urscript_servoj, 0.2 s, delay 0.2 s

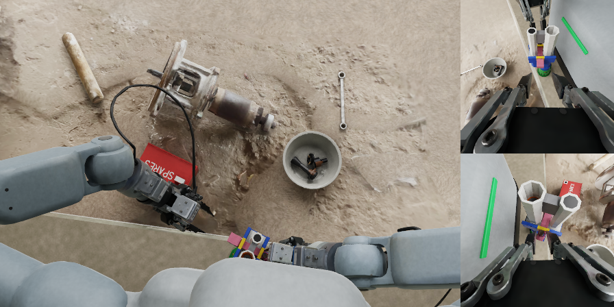R joints 6 38 -107 126 40 -22 9, 135 -37 295, -1 53 -85, 100 1 -1, 23. L joints 6 -17 73 -115 -20 -2 43, 188 111 354, -24 -64 -73, -94 34 0, 40. Camera 100 44 1551, 21 3 -98, 14 -99 0
servoj([0.1004, 0.6656, -1.8653, 2.2021, 0.6903, -0.3869, 0.1571]) # right
rq_move(197) # right
servoj([0.1036, -0.2978, 1.2729, -2.0148, -0.3432, -0.0405, 0.7474]) # left
rq_move(154) # left

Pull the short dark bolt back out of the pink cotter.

servoj([0.0911, 0.6748, -1.8617, 2.1927, 0.6890, -0.3847, 0.1656]) # right
rq_move(255) # right
rq_move(153) # left
